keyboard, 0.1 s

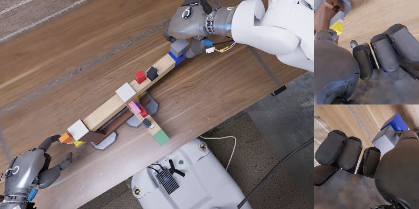R 67 525 281, -2 100 0, 61 1 -79, 30, tips -23 -144 236, -19 -179 235, -4 -138 138, 19 -142 130, 33 -145 124. L -278 621 -4, 37 88 31, -57 -5 82, 34, tips -49 146 229, -47 186 230, -18 138 131, 4 142 127, 22 144 123. Camera 768, 0 98 21, 100 0 0

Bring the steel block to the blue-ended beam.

R> a1 f2 l1 x30 L> z2
